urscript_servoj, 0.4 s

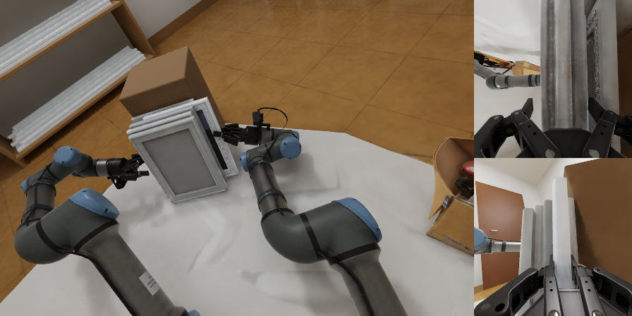R joints -63 -167 -27 -105 208 -109, 792 275 221, -20 89 41, 92 31 -23, 25. L joints -38 -144 -45 -146 41 -34, 644 533 191, 25 -93 -27, 92 31 -23, 87. Camera 152 -202 881, 56 39 -73, 24 -92 -31
servoj([-1.0928, -2.9197, -0.4702, -1.8332, 3.6374, -1.8957]) # right
rq_move(183) # right
servoj([-0.6606, -2.5109, -0.7900, -2.5536, 0.7073, -0.5887]) # left
rq_move(1) # left

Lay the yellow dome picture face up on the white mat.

servoj([-1.1176, -2.9112, -0.4881, -1.7830, 3.6274, -1.8523]) # right
rq_move(255) # right
servoj([-0.6331, -2.5425, -0.7248, -2.6046, 0.7317, -0.5718]) # left
rq_move(0) # left
